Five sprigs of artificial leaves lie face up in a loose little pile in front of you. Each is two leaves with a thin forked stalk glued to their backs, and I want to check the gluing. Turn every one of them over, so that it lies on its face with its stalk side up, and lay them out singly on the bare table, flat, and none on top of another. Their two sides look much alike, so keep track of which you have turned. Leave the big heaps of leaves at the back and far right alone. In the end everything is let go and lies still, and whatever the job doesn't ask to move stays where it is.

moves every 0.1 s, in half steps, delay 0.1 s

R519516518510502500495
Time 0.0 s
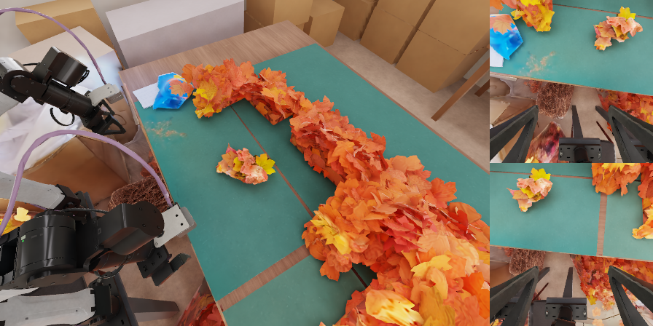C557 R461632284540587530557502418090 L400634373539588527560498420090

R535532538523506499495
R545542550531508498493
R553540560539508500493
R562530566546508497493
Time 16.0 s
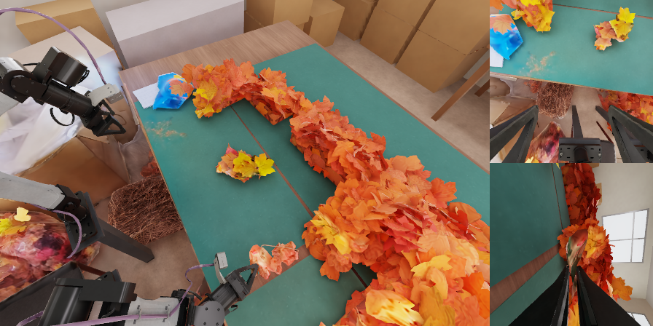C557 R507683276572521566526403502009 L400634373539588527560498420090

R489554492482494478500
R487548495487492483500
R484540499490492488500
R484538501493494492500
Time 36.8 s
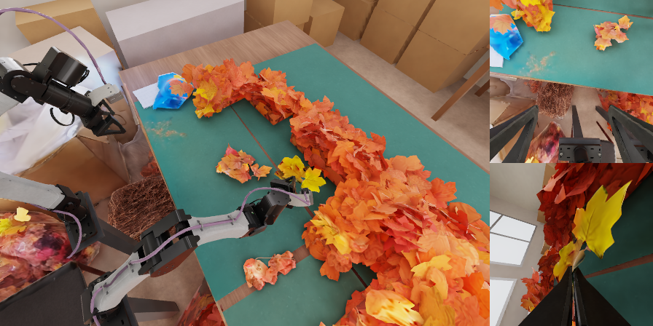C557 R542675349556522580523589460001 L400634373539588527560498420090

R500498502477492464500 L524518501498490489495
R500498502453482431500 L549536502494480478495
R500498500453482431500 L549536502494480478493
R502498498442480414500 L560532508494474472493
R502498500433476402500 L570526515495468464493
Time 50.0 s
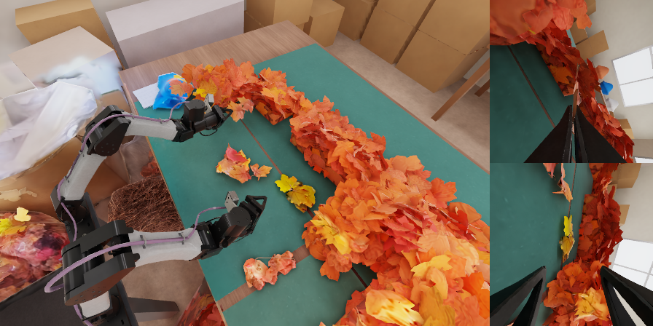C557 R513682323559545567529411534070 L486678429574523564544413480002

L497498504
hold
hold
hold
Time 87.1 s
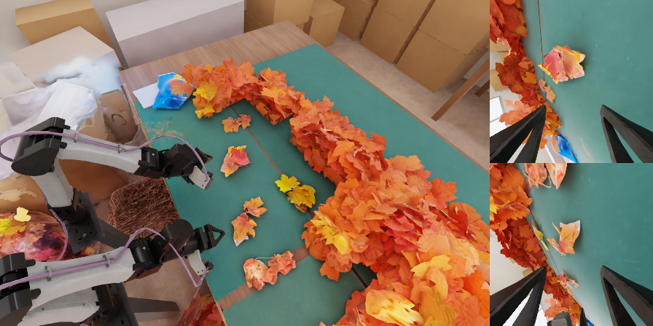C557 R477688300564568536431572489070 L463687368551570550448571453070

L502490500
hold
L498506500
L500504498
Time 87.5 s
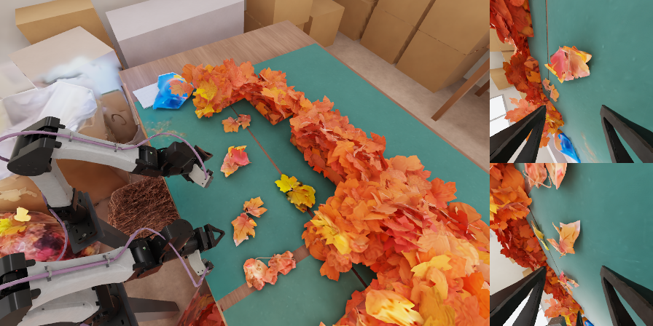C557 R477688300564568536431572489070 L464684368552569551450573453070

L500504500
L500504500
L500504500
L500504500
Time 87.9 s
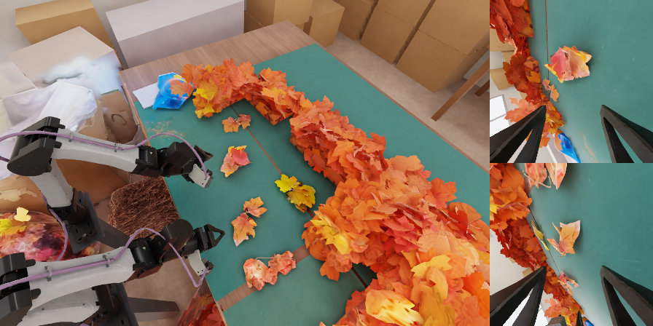C557 R477688300564568536431572489070 L464684368552569551450573453070

L500504500
L500504500
L500504500
L500504500
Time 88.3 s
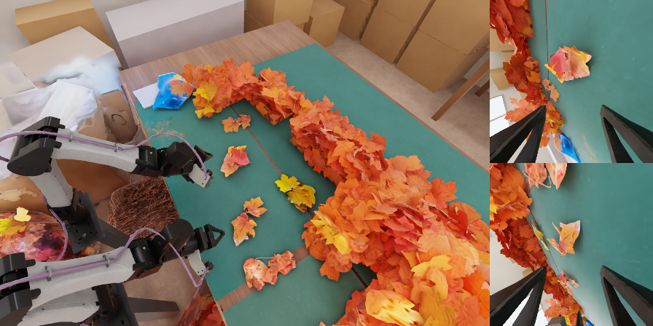C557 R477688300564568536431572489070 L464684368552569551450573453070

L500504500
L500504500
L500504500
hold
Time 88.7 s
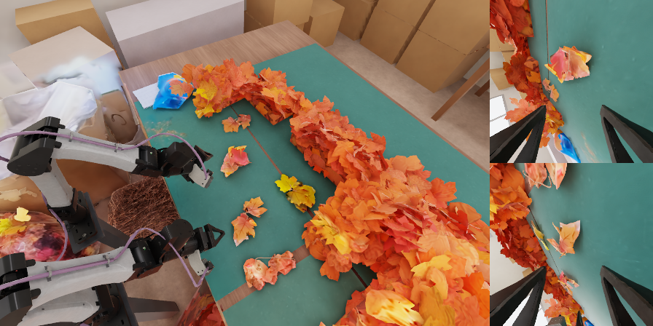C557 R477688300564568536431572489070 L464684368552569551450573453070

done
